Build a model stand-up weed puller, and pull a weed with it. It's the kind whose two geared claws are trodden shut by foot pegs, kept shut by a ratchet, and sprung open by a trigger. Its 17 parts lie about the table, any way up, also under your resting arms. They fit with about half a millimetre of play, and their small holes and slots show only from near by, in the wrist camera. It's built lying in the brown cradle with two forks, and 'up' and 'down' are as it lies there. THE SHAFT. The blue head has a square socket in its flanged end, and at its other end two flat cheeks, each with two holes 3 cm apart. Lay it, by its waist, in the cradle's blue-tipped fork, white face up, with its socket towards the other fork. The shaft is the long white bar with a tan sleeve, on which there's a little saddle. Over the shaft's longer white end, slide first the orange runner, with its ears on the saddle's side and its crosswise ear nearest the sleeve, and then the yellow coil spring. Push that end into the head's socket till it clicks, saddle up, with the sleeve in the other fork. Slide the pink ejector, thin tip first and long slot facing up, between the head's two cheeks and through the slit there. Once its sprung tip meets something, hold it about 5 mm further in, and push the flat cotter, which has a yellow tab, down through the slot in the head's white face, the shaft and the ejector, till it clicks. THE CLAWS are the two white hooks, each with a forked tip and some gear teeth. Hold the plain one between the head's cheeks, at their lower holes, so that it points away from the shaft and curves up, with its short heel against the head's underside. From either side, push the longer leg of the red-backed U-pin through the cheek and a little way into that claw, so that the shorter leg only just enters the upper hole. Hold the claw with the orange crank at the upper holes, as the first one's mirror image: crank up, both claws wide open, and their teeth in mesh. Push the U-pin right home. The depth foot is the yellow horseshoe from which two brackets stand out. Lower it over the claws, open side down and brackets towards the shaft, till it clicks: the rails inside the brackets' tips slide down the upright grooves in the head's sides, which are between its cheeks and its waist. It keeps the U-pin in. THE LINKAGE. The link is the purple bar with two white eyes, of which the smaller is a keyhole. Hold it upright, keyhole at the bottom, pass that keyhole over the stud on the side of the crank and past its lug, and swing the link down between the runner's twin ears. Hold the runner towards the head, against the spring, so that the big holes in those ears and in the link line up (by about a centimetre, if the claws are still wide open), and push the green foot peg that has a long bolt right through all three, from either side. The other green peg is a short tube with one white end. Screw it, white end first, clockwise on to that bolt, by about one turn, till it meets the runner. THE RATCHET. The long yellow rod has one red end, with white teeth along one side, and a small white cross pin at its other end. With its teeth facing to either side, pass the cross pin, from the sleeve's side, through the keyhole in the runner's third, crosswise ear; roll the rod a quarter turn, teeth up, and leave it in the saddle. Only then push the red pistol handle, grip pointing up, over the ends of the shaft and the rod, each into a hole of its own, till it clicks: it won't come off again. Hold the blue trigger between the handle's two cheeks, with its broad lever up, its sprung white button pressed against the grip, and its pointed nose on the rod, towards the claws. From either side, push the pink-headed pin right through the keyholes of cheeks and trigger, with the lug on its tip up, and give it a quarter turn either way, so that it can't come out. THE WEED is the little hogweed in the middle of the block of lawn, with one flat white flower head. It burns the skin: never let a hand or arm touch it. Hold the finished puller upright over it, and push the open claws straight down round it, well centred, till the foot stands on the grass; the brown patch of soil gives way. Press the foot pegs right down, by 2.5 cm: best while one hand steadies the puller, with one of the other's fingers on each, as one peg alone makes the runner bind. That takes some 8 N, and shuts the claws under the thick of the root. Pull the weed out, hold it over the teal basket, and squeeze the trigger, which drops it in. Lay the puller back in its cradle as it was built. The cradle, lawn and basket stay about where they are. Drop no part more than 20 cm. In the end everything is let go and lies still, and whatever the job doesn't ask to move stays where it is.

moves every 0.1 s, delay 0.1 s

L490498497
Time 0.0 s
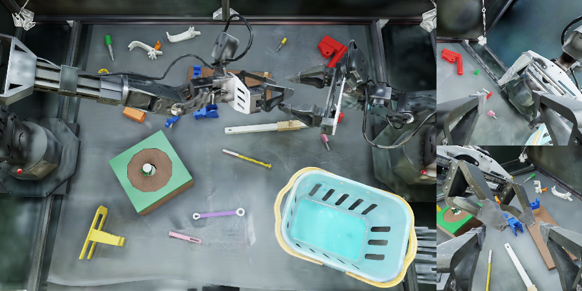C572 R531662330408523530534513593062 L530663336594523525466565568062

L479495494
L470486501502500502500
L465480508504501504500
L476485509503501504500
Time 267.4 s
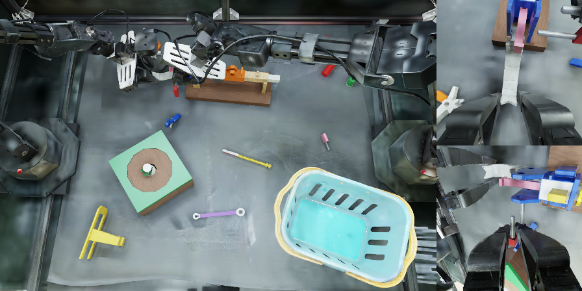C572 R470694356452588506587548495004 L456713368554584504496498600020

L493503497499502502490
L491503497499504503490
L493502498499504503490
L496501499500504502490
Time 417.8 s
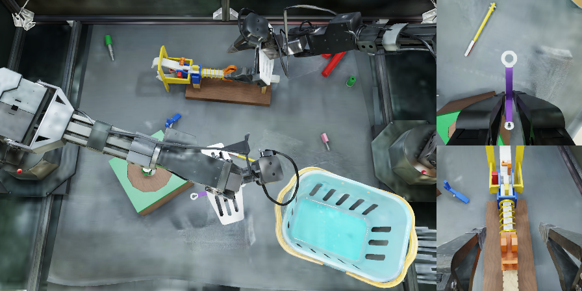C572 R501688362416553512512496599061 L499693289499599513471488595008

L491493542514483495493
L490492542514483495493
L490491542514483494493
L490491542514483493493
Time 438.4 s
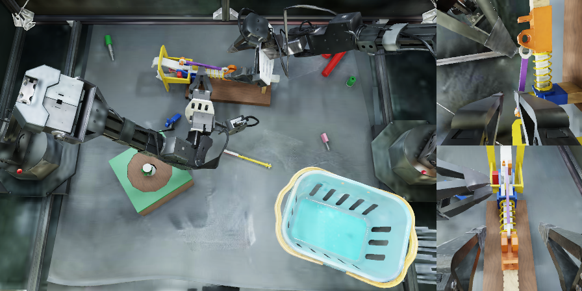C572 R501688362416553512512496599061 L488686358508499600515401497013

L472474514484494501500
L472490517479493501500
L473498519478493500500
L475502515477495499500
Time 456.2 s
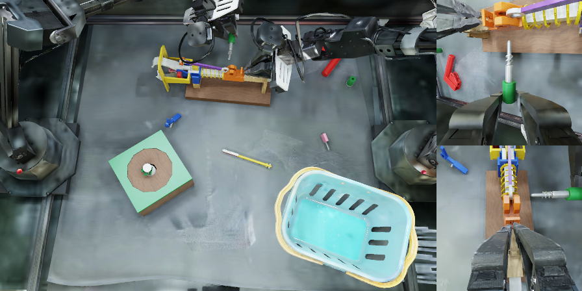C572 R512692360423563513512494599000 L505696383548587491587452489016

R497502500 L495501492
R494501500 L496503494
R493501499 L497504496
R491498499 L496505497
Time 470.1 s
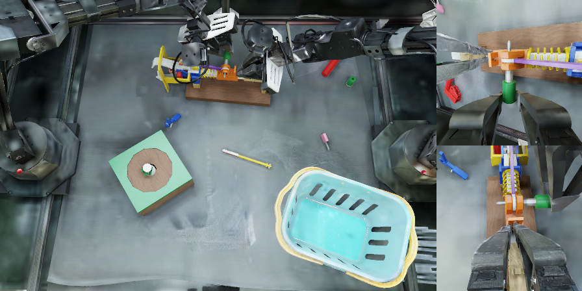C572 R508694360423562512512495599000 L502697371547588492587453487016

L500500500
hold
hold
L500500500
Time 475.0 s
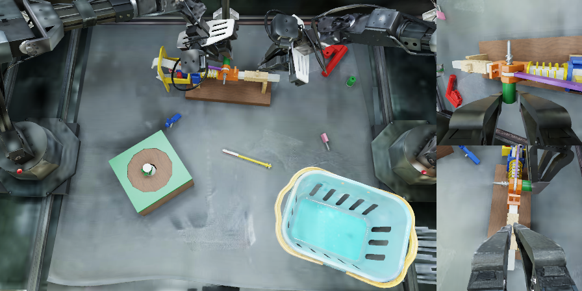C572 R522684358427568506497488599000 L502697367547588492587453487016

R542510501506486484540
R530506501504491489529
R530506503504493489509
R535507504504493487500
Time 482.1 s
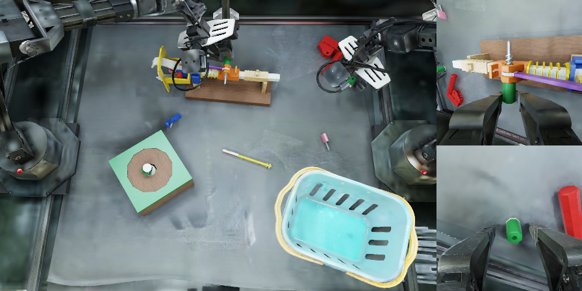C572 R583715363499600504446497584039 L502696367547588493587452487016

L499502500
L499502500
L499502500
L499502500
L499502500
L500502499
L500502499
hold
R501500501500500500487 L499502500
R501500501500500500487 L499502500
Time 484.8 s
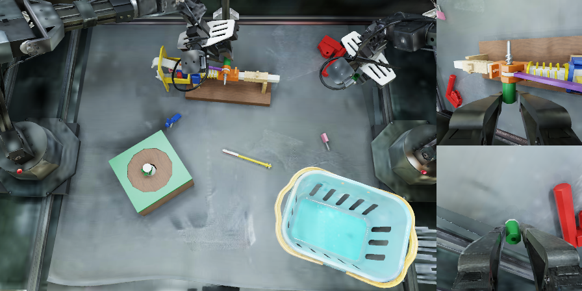C572 R582708361498600503445496584016 L502697367547588492587452487016

R466482492504497511490 L502499500
R461488489504497514490 L502499501
R458491486504497515490 L502499501
R460493482504498515490 L503499501
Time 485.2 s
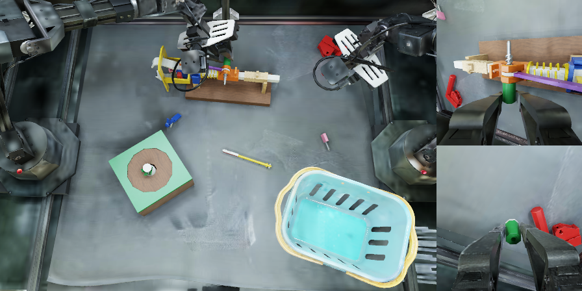C572 R571702358484598508444484582016 L502697367547588492587452487016

R461492479503498515490 L503499500
R462491479503498515490 L503499500
R463490478502499516490 L503500500
R464489476502500517490 L504500500
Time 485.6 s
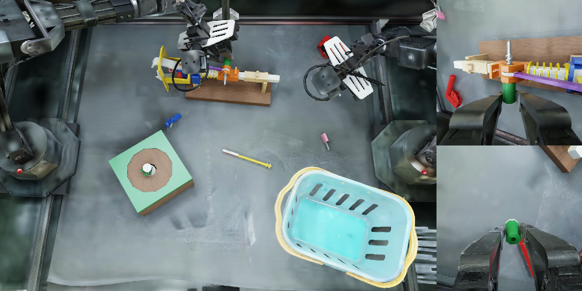C572 R559699351466593511446471579016 L502697367547588492587453487016

R467489477502500516490 L504499500
R467488477501500515490 L503500500
R466488477500501515490 L503499499
R466488478500502515490 L504499500
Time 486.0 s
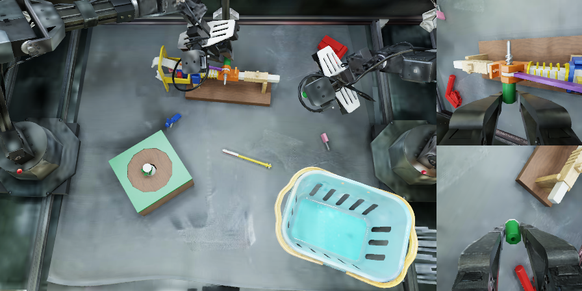C572 R548695343449585513453460579016 L502697367547588492587453487016

R464488480499503515490 L504499500
R462489481498505514490 L503499499
R461491481498505513490 L503498500
R472495486498504509490 L503499500
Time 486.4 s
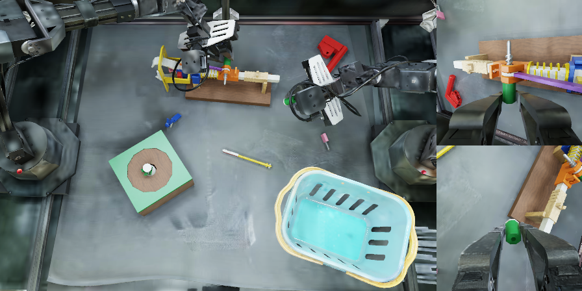C572 R536691336435575514464453581016 L502697367547588492587453487016

R473496483497504508490 L503498500
R471497478495505507490 L503499500
R466497471494505508490 L503498500
R475496480496503506490 L503499499
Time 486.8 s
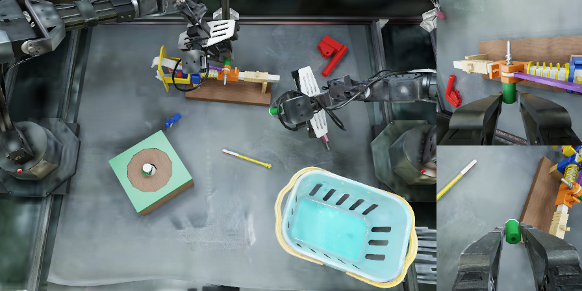C572 R527691330430570515472454585016 L502697367547588492587453487016

R483489505503507507490 L503499499
R488483528510511508490 L502499500
R490485525509509507490 L502499500
R484493503502508505490 L503499500
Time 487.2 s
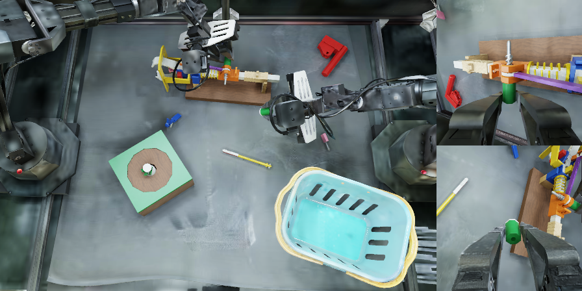C572 R523689331426563523482449584016 L502697367547588492587453487016

R476500483496507504490 L503499500
R478500481496504503490 L502498500
R477497490501508505490 L502499499
R473493501506514507490 L502499499
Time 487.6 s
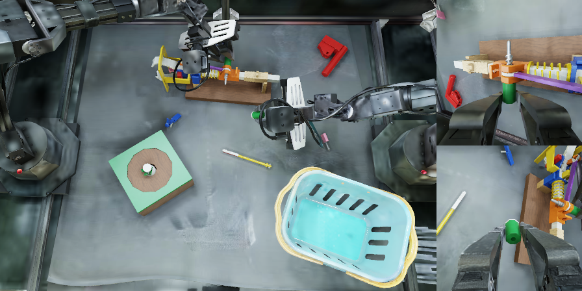C572 R517689328426561528491450586016 L502697367547588492587453487016

R472491503509517507490
R474491503510518507490 L502499499
R480491504511518506490
R485492502512518505490
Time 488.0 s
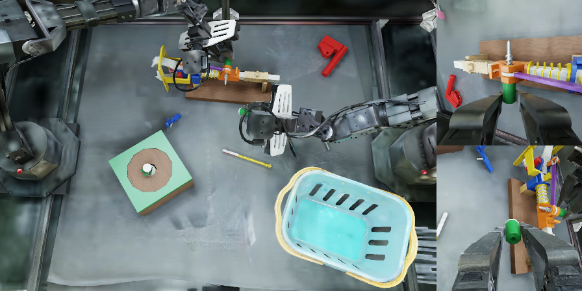C572 R509689329430553548511441580016 L502697367547588492587453487016

R488491501512518504490
R491492501512518503490
R491491503512518504490
R491491505512518504490
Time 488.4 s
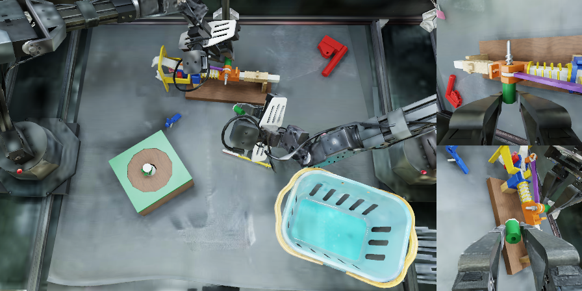C572 R506688330442542570529431566016 L503697367547588492587453487016

R491490507512518504490
R490490509512518504490
R491491509512518504490
R493492508512518504490
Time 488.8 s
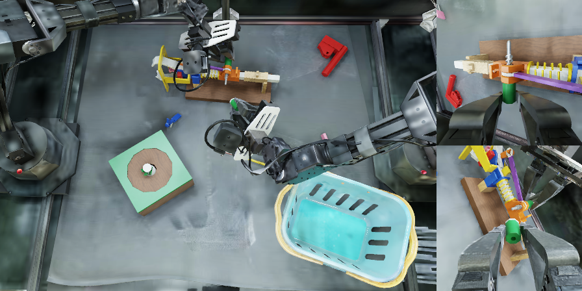C572 R503688334460530586544424547016 L503697367547588492587453487016

R494492506512517505490
R494492504511517505490
R494492503511518506490
R494492503511518506490
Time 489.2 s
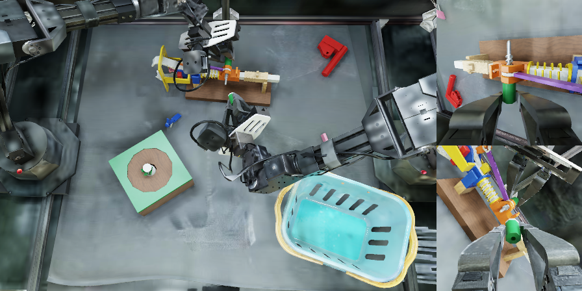C572 R502688337479517596554420526016 L503697367547588492587453487016

R496493504511519507490
R496493504510518507490
R496498508509518507490
R495502510508515506490
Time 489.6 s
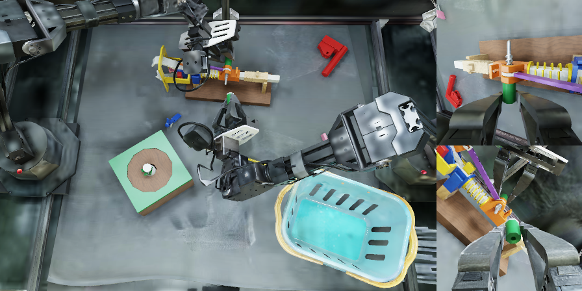C572 R500689338500504600561421503016 L503697367547588492587453487016

R495501509506511505490
R494499508504506504490
R493497506502503503490
R493497506501501503490
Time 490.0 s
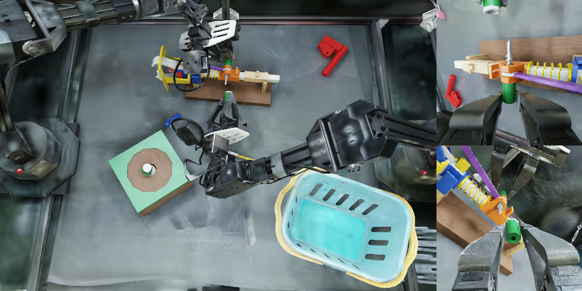C572 R499693341512499599562422492016 L503697367547588492587453487016

R493496505501500503490
R492497506501500503490
R492496506501500503490
R493495505501500503490
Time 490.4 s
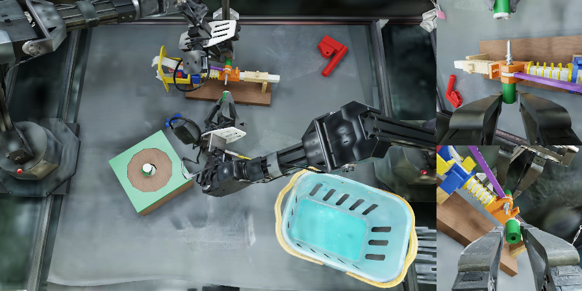C572 R497695342513499599562422491016 L503697367547588492587453487016

R495492503502500503490
R495491501502500503490
R496490501501500504490
R496489502501500503490
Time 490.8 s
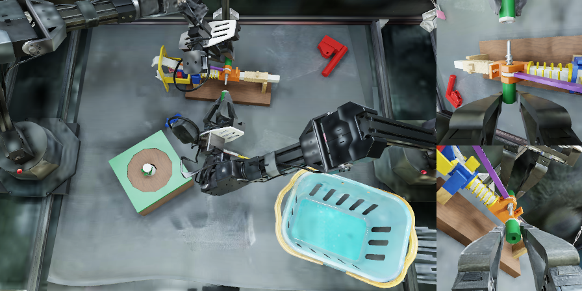C572 R497696343513499599562422491016 L503697367547588492587453487016

R497490502501500503490
R497490502501500503490
R497490502501500503490
R497490502501500503490
R497490502501500503490
R497490502501500503490
R497490501501500503490
R497492500501500503490
R498493500
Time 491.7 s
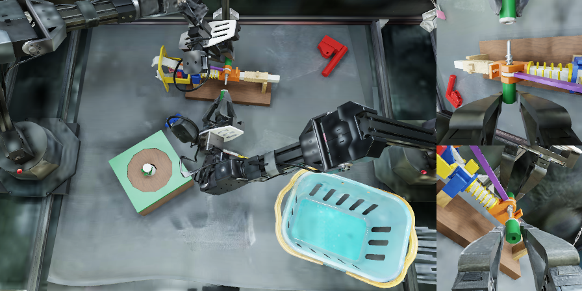C572 R496695343513498599562422491016 L503697367547588492587453487016

R499494500
R500495500
R500495500
R500495500
R499495500
R499495500
R499495500
R500495500
R500494500
R500495500
R500495500
R500495500
R500496502500500498490
R501499504500500495490
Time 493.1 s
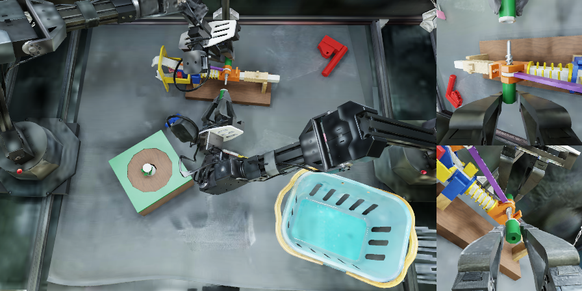C572 R496694343513498599563423490016 L503697367547588492587453487016

R501501507500500493490
R501503508500500491490
R502505508499500490490
R502506507499500490490
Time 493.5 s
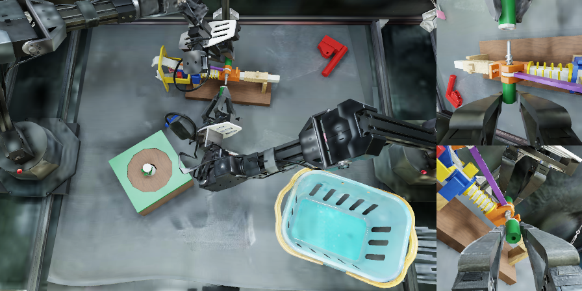C572 R496694346513497599558419490016 L503697367547588492587453487016

R502506504500500493490
R502506502500500496490
R502506501500500497490
R502506500500500497490
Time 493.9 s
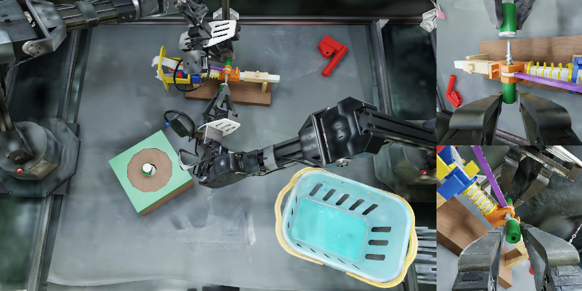C572 R496694347513497599554416490016 L503697367547588492587453487016

R501506500500499497490
R502507501
R502506500500500497490
R502506500
R502506500
R502506500
R502506500
R502506500
R502505500
R502505500
R502505500
R502505500
R502505500
R502505500
R502505500
R502505500
R502505500
R501504500
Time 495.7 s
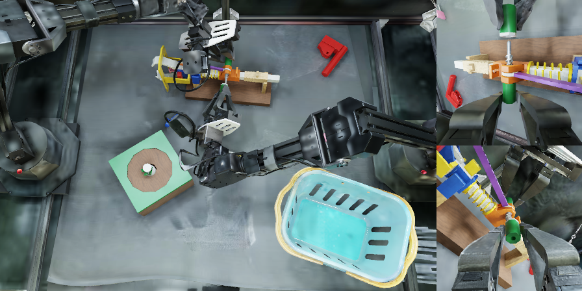C572 R496695347513497599553415490016 L503697367547588492587453487016

R500503500
R500502500
hold
hold
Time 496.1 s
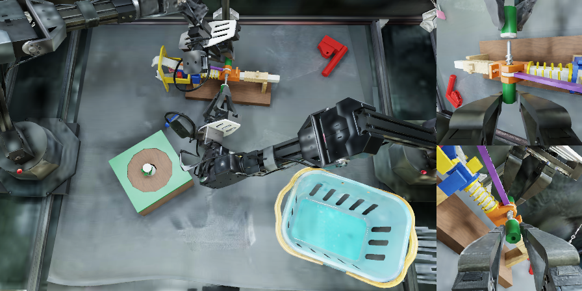C572 R496695347513496599552415490016 L503697367547588492587453487016

hold
R501502500
R501502501
R501502501
hold
R501501503
R501501505
R501499506
R501499507
R500499506
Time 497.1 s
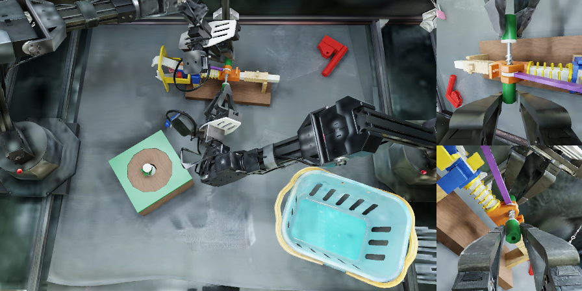C572 R497696349513496599550414490016 L503697367547588492587453487016

R500500500500500500490
R500500500
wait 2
R500498501
R499497501
R499498501
R499498501
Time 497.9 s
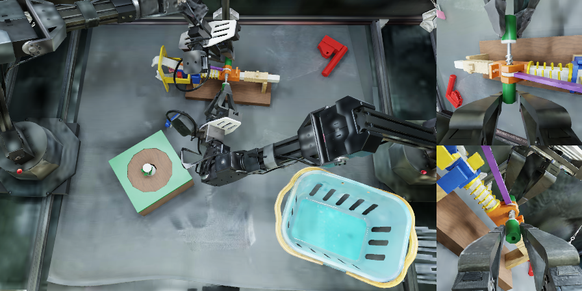C572 R497696349513496599550414490016 L503697367547588492587453487016

R499498501
R499498501
R499498502
R499498503
R499498504
R500498505
R500498506
R501499507
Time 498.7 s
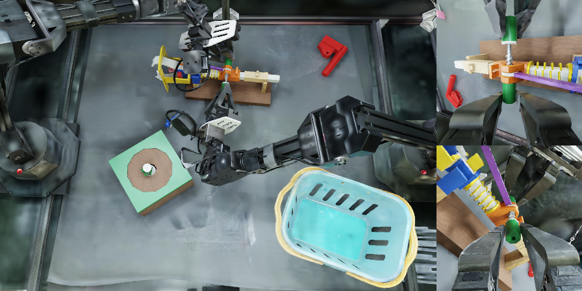C572 R497696349513496599550414490016 L503697367547588492587453487016

R501498508
R501498509
R500500500500500500490
hold
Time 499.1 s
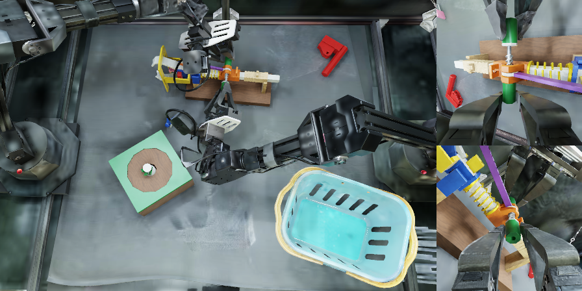C572 R497696350512495599550414490016 L503697367547588492587452487016

R501500500
hold
R500499499
R500499497
R500499497
R500499498
R500499500
R500499501
R500499502
R501499504
R501498505
R501498507
R501498508
R501497510
R502497510
R502497512
R500500500500500500490
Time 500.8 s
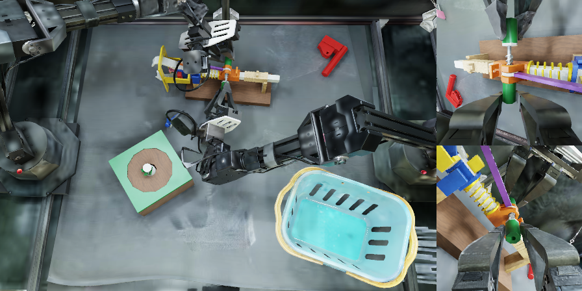C572 R496696350511495599549413490016 L503697367547588493587453487016

R500500500
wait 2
R500498501
R501496501
R501496501
R501497501
R501497501
R501497501
R501497501
R501498501
R501498502
R501498503
R501498504
R501498505
R501498507
R501498508
R501498509
R502497510
R502498511
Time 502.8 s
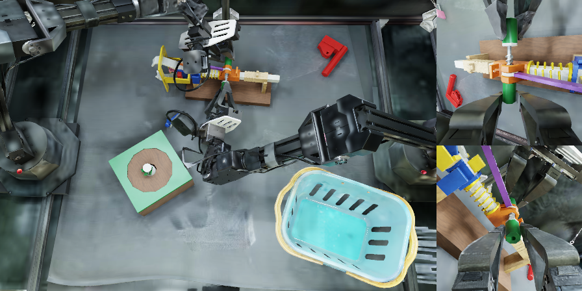C572 R497696350511495599548413491016 L503697367547588493587452487016

R502498512
R502498512
R502498512
R502498512
R502498512
R502498512
R502498512
R502497512
R502497512
R502498509
R502498506500502503490
R501498503500503503490
R501499501500503504490
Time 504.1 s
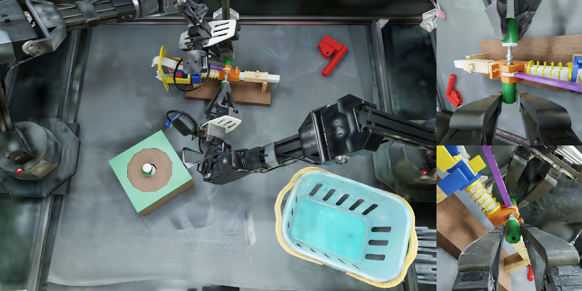C572 R496696350510495599549413491016 L503697367547588493587452487016

R500498499500503504490
R500499499500502503490
L499500502
R499499498 L499500502
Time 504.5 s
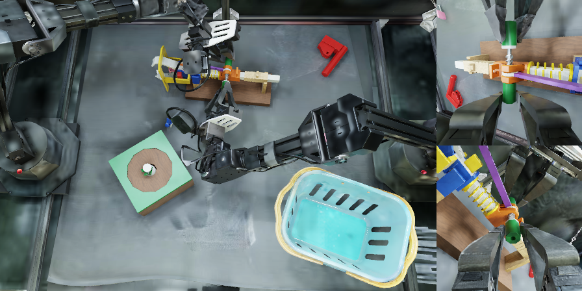C572 R497696350513497599551414491016 L503697367547588492587452487016

R499499498 L499500502
R499499498 L499500502
R499499498 L499501502
R499499498 L499500502
R499499498 L499500502
L499500502
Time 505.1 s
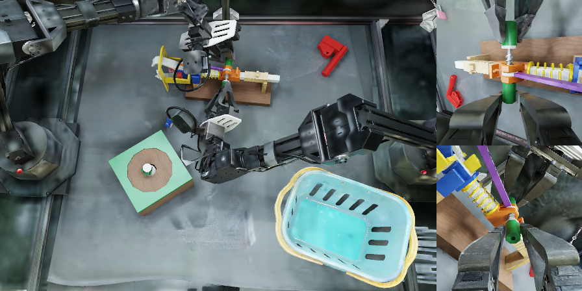C572 R497696350513497599551415490016 L503697367547588492587452487016

L499501502
R498500499 L499500502
R499500499 L499501502
R499500499 L499501502
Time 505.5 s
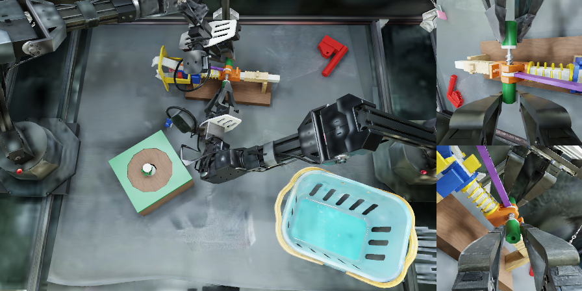C572 R497696350514496599552415490016 L503697367547588492587452487016

R499501499 L499500502
L499501502
R499501499 L499502502
R499501499 L499500502
R498500499 L499501502
R499501499 L499501502
L499501502
L499501502
L499501502
L499500502
L499501502
L498501501
L499501502
L499501502
L498501501
L499501501
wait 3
L499501501
R500501501
R500501504
R500500506501500505490
R501500507501500509490
R502500509502500512490
R504499511502500514490
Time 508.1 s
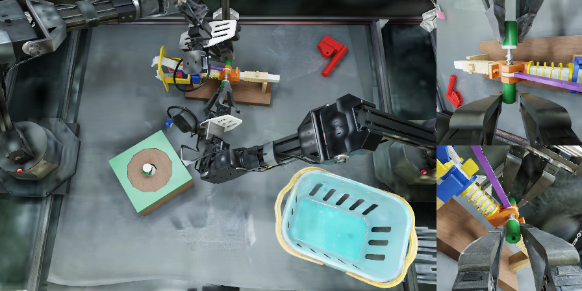C572 R497696350513496599558419489016 L503697367547588493587453487016

R506498512502500516490
R507495513501501518490
R508493514500502520490
R507492512501502521490
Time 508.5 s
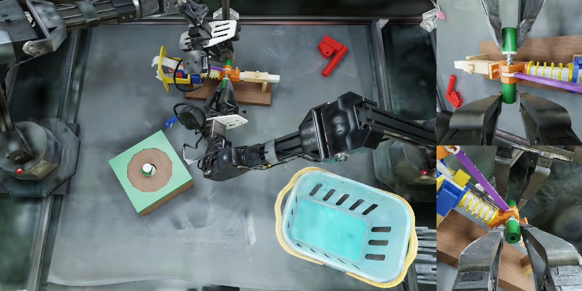C572 R497695352512495599574434488016 L503697367547588493587453487016

R506491511501502524490
R505491513502502526490
R505491513502502531490
R505491513503502535490
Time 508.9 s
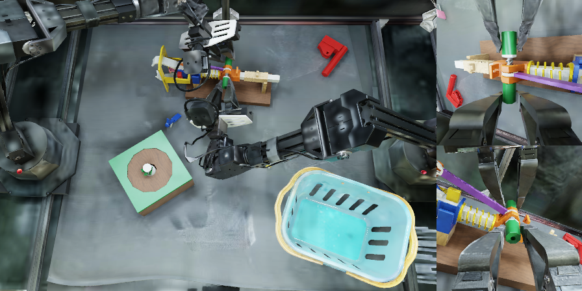C572 R498694353512497599591460488016 L503697367547588493587452487016

R505491513503502536490
R505491512503502537490
R505491512503502537490
R506491512503502536490
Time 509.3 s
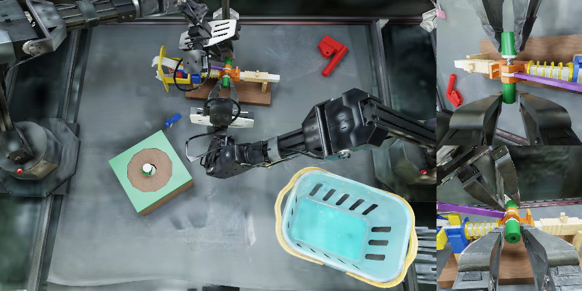C572 R499694353512498599599505489016 L503697367547588493587452487016

R506491511503502536490
R505491511503502536490
R505491510503503536490
R506492510503503536490
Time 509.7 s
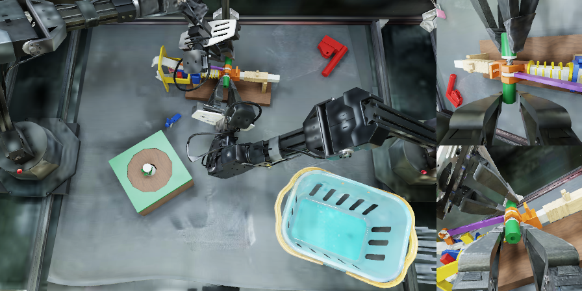C572 R501693353511500599586549491016 L503697367547588493587452487016

R506492510503502536490
R506491510503502536490
R505492510503502535490
R505492510503502535490
